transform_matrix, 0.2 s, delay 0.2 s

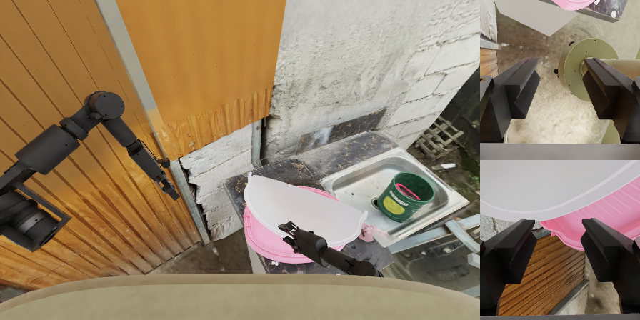R 498 -166 168, 61 43 -66, -56 -35 -75, 42. L 550 231 377, -14 -37 -92, -80 -50 32, 41. Base. Camera 117 1 1018, 67 0 -74, 0 -100 0
right matrix: 0.559 -0.561 0.610 0.498 -0.829 -0.354 0.433 -0.166 -0.027 -0.748 -0.663 0.168; gripper: 0.042
left matrix: 0.581 -0.802 -0.137 0.550 -0.781 -0.503 -0.369 0.231 0.227 0.322 -0.919 0.377; gripper: 0.041
base: 0.000 0.000 0.000

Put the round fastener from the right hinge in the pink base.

right matrix: 0.559 -0.563 0.610 0.498 -0.829 -0.354 0.433 -0.167 -0.028 -0.747 -0.664 0.168; gripper: 0.043
left matrix: 0.581 -0.802 -0.137 0.550 -0.781 -0.503 -0.369 0.231 0.227 0.321 -0.919 0.377; gripper: 0.044
base: -0.001 0.003 0.039
